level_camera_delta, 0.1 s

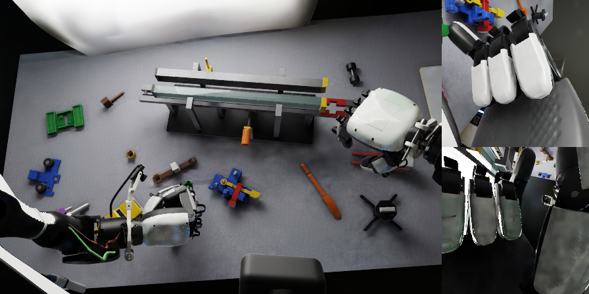R 175 684 188, -57 71 -41, 63 5 -78, 30, tips 48 100 69, 50 47 74, 23 76 8, 36 74 -7, 49 74 -22. L -163 784 138, 14 90 41, 97 -4 -25, 7, tips 27 -95 61, 26 -61 63, 13 -81 3, 28 -79 -10, 44 -78 -23. Camera 852, -10 95 29, 99 11 0

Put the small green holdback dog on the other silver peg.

R500500500500500500506i500501500 L523506501503511500493t500500500
